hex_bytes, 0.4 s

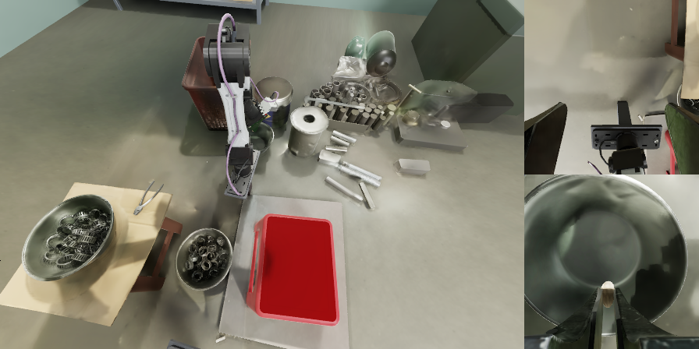R -33 656 602, 42 89 18, 34 3 -94, 9. L -492 301 -240, -45 89 12, 24 -1 97, 87. Camera 811, 0 88 47, 100 0 0

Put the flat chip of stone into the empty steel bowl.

7F880E8058048057EFFEE800800800800800800000
